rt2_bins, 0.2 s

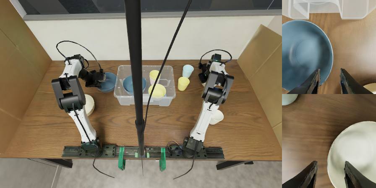R 489 -439 64, 35 -8 -93, 25 -95 17, 35. L 393 281 136, 16 -41 -90, -99 -4 -15, 29. Camera -190 -15 882, 56 3 -83, 2 -100 -2

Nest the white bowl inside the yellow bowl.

0 129 127 125 126 126 128 161 128 128 128 128 128 128 175
